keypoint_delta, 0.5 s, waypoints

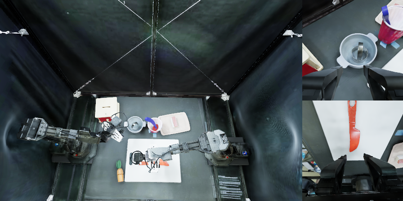R 56 1084 128, 14 99 -2, 0 2 100, 42. L -166 1053 325, 46 72 52, 76 -1 -65, 34. Camera 1212, 2 90 44, 100 -2 0

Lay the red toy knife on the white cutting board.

done
